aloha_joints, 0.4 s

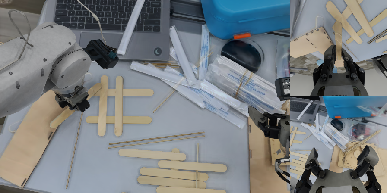R joints -99 -79 94 -128 -77 -5 66, 454 -235 144, 81 13 -58, 16 -99 0, 126. L joints 8 -65 24 -67 -5 -6 -61, 485 188 44, 1 0 -100, -71 -70 0, 15. Camera 116 29 1023, 37 1 -93, 2 -100 0
[0.137, -1.139, 0.420, -1.167, -0.079, -0.108, -1.060, 0.12, -1.731, -1.375, 1.635, -2.230, -1.344, -0.082, 1.154, 1.00]

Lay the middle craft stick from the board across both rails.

[0.228, -1.311, 0.264, -1.030, -0.188, 0.331, -1.135, 0.06, -1.731, -1.375, 1.635, -2.230, -1.344, -0.082, 1.154, 1.00]
